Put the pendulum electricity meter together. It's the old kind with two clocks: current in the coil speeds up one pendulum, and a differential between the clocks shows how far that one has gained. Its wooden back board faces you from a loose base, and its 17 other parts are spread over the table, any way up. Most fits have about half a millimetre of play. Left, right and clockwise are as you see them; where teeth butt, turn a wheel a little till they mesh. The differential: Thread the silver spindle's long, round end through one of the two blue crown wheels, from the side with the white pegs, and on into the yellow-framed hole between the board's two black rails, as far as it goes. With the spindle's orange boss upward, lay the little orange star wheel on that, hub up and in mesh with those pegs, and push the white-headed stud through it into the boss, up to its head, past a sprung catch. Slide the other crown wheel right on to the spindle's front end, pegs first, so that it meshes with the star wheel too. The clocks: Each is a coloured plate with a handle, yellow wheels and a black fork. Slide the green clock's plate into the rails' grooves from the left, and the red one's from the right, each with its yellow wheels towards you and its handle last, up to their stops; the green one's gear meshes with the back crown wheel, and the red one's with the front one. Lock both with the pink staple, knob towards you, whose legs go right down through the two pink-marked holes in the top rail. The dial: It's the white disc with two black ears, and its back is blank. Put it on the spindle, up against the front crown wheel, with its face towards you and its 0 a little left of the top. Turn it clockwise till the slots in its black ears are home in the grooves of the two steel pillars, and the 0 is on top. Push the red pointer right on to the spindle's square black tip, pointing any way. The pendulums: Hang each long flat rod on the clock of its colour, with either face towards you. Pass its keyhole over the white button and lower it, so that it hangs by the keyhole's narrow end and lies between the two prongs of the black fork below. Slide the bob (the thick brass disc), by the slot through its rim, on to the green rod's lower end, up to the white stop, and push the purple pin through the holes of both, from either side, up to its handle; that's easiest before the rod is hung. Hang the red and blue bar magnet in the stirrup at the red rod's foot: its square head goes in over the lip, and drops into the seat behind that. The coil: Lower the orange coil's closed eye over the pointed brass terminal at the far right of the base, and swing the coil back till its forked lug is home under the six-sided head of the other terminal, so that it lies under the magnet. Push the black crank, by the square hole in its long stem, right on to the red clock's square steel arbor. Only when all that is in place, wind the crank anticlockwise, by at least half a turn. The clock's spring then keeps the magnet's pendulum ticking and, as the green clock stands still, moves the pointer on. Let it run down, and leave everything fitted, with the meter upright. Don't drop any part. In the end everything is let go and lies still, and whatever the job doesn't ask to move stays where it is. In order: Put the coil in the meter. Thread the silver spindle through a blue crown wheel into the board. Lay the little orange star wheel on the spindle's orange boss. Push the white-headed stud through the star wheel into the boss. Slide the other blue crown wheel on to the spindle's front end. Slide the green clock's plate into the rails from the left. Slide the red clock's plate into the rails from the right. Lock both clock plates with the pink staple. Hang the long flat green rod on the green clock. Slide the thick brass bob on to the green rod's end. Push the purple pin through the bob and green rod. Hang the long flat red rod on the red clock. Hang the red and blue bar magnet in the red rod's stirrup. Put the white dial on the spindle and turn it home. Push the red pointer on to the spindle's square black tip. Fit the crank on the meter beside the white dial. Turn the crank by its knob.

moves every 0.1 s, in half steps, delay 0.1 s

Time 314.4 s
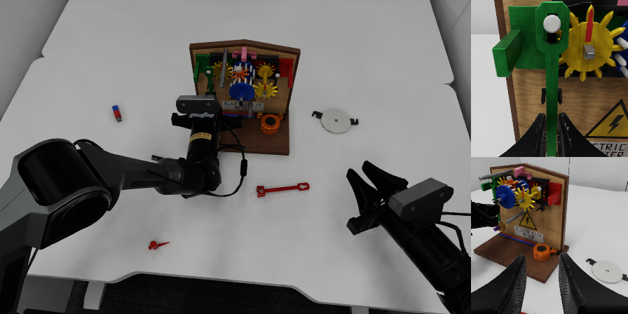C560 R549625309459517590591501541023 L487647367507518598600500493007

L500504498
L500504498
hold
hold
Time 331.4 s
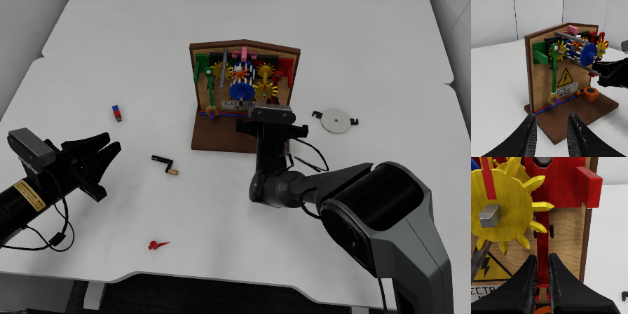C560 R521647363509513599599504490007 L448625323563517575576500436022

hold
hold
hold
hold
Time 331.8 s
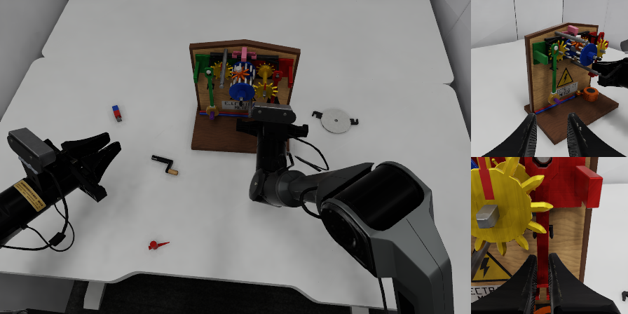C560 R521647364509513599599504490007 L448625323563517575576500436022

hold
R502498500
R504498500
R504496500498498500494
R504496500
R502498500
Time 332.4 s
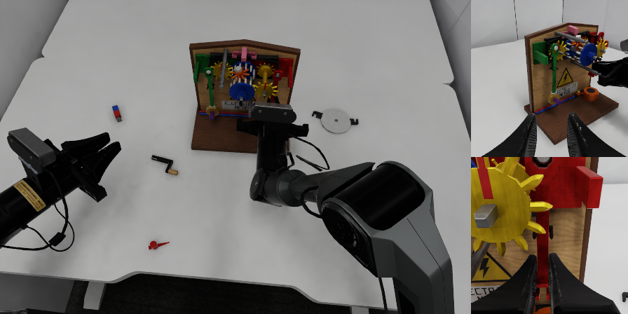C560 R521647364509513599599504491007 L448625323563517575576500436022

R502500500
R502500500
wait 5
R502498502498498500494
R502496504496498500494
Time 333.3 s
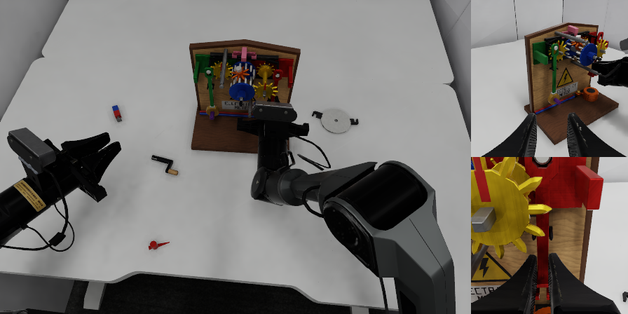C560 R521647364508514599600504491007 L448625323563517575576500436022

R502498504496498498494
R504498502497500494494
R506500501499500492494
R506500501499500492494
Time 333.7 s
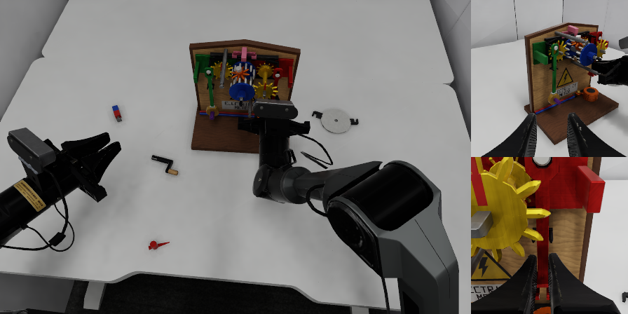C560 R521647365507516598600502492007 L448625323563517575576500436022

R506500501
R502502500
R500504498
R500506498
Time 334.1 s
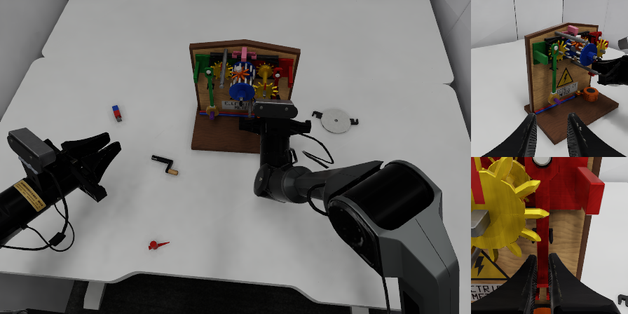C560 R522648365508517598600500492007 L448625323563517575576500436022

R502508498
R502510498
R502512500
R502514500
R502514500
R502512500
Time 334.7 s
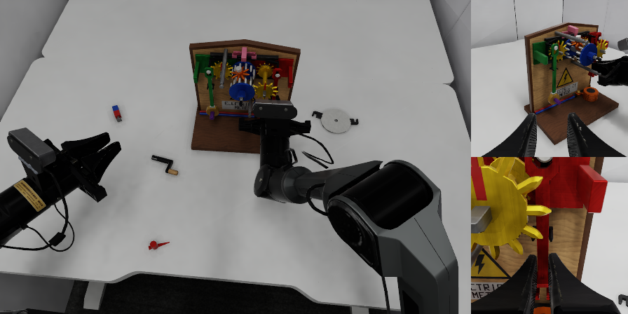C560 R522648365507516598600499493007 L448625323563517575576500436022

R502510500
R502510498
R502510498
R502508500
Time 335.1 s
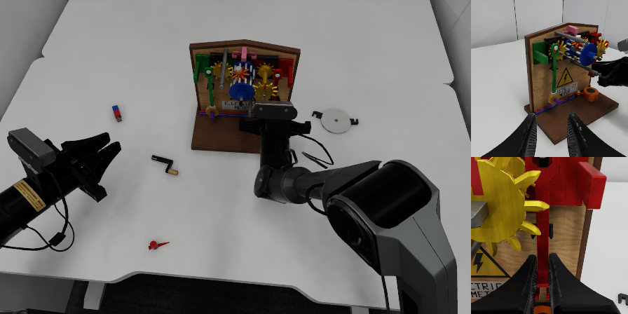C560 R522649365507517598600499493007 L448625323563517575576500436022

hold
hold
hold
hold
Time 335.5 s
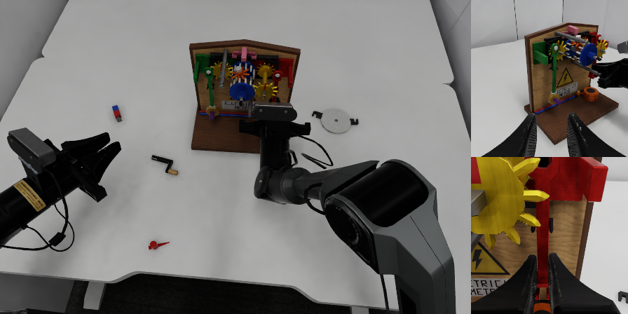C560 R522650365508517598600499493007 L448625323563517575576500436022

R500498500500500500516
R500500500500500500516
R500500500500500500512
hold
hold
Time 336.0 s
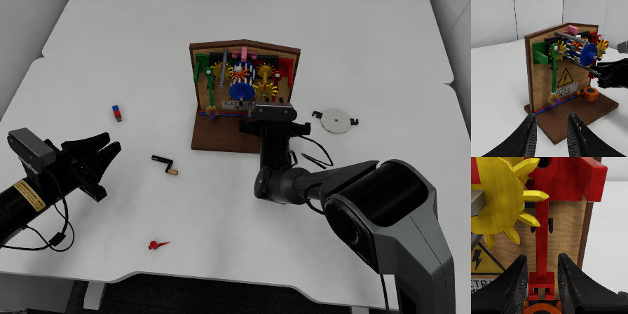C560 R522649365508516598600499492022 L448625323563517575576500436022

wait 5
R498498486 L498504514496498502500
R495496474 L493508527492494503500
R495494458 L480518558485486506500
R490486447 L469528584479478508500
R508466441505498506500 L456538613471470511500
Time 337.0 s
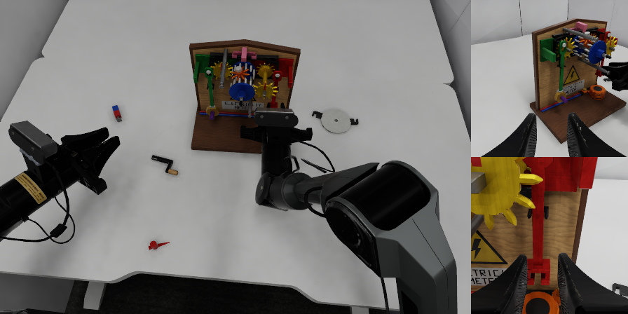C560 R522650361508517598600497493022 L446626328560521577579499438022

R526446439507494509500 L448546628465462512500
R555424450509488513500 L442556637457456511500
R572408462512482515500 L440562637455452509500
R588406460512478515500 L441570627452448507508
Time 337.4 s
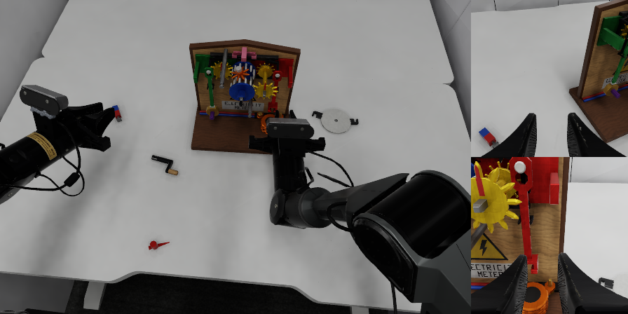C560 R528642351503515599600502497022 L438633348542539582589496456022

R589412450509476513500 L442574619451446507508
R579428431505472510500 L448578600450446505500
R570438418503470506500 L455580587450446503500
R552454404502468498500 L467582568450448501500
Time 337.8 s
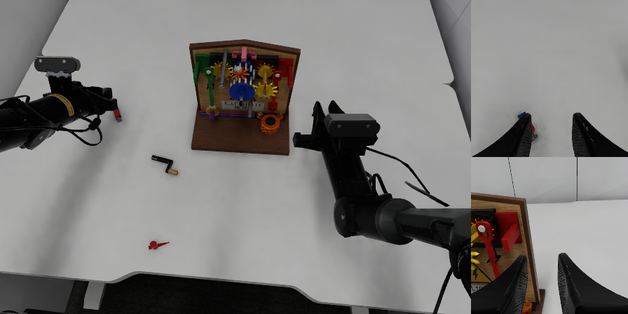C560 R544627343490508599599509509022 L428644368517561577599492485029

R539466393499466494500 L476584555452448499500
R518486387497464488500 L486586536452448499500
R504500385494464485500 L492586523450448499500
R490518392490468483500 L501580510454454501500
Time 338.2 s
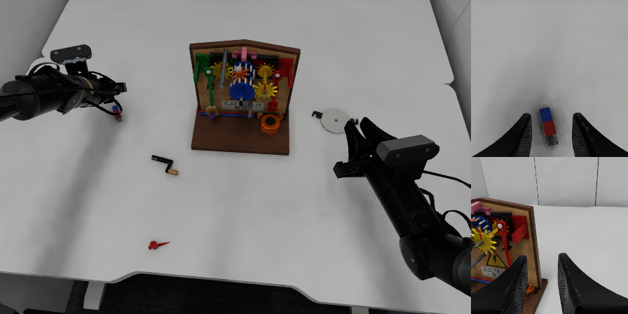C560 R551620326473507596596507526022 L424658378496579561599493515029

R485528403488472483500 L508576499458460501500
R484526427489480487500 L508560495470474499500
R488522449491486491500 L506546495482484500500
R493512473495492494500 L504526498490492499500
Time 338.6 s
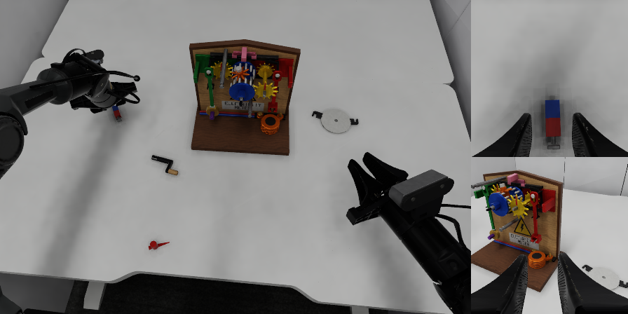C560 R550624311460516590592501540022 L424670379486590542594499535029

R499504488 L504512498496496500500
R500498496 L506502497
L506500497
L506500497
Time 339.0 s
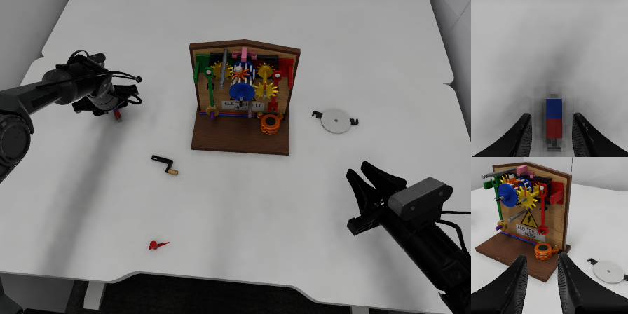C560 R549625309458518589590500543022 L424672379485590540593499537029

L506500497
L504500498
hold
hold
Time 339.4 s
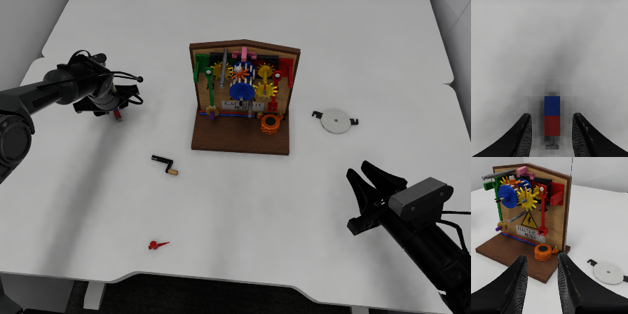C560 R549625309458518589590500543022 L424672378485591539593499537029

hold
hold
L497510506
L495518511
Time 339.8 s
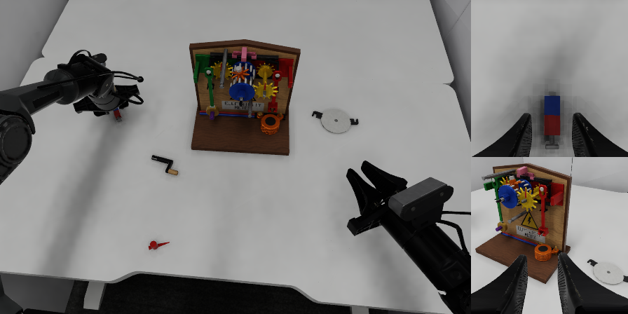C560 R549625308458518589590500543022 L424672378485591539593499537029

L493524513
L491522513
L491512513
L494508515
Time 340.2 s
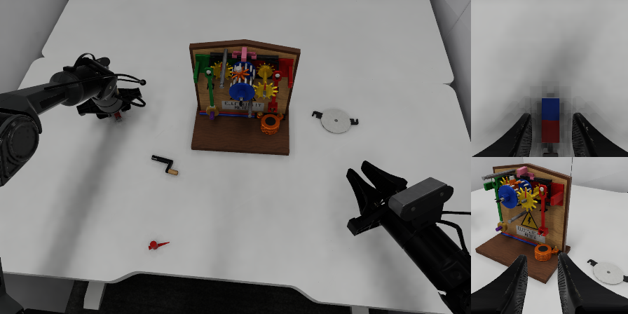C560 R549625309458518589590500543022 L425676379484591537593501537029

L494508515
L492510517
L490512517
L490508515
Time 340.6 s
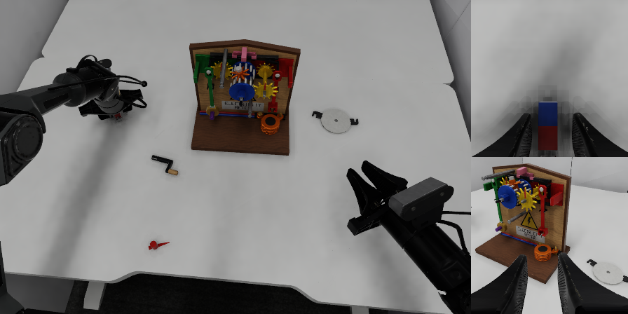C560 R549625309458517589591500543022 L425678380484591537593501537029

L491502511
L493498509
L493498509
L493498509
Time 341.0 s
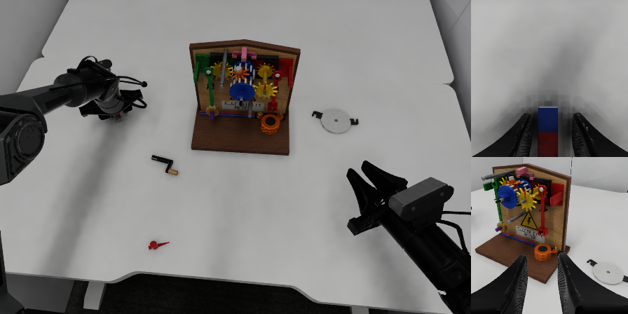C560 R549625309458517589591500542022 L424679380485591538593500537029

L493498509
L495498507
L496500504
hold
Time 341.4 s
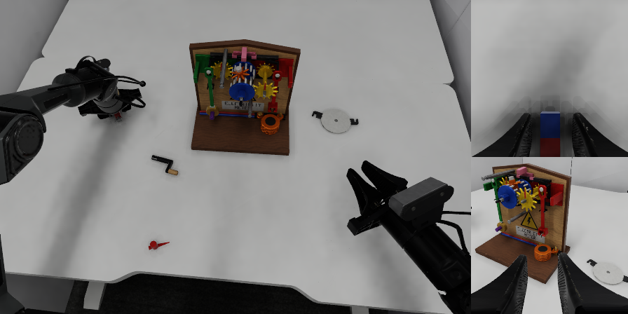C560 R549625309458517589591500542022 L424679381485591539593500537029

hold
hold
L500500498500500500470
L500500498500500500470
